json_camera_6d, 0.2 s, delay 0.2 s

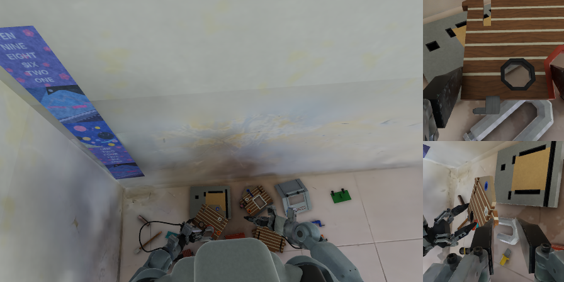R 172 368 1306, -75 -3 66, 65 14 75, 23. L -58 420 1391, 56 -33 76, 81 44 -40, 79. Camera 1572, -1 -41 -91
{"right": {"position": [0.172, 0.368, 1.306], "rotation": [0.116, -0.990, 0.084, 0.647, 0.139, 0.750], "gripper": 0.023}, "left": {"position": [-0.058, 0.420, 1.391], "rotation": [0.203, -0.835, -0.511, 0.807, 0.438, -0.397], "gripper": 0.079}}

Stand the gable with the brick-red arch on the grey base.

{"right": {"position": [0.136, 0.406, 1.296], "rotation": [0.122, -0.964, 0.235, 0.543, 0.263, 0.797], "gripper": 0.022}, "left": {"position": [-0.033, 0.402, 1.378], "rotation": [0.256, -0.776, -0.577, 0.668, 0.574, -0.475], "gripper": 0.037}}
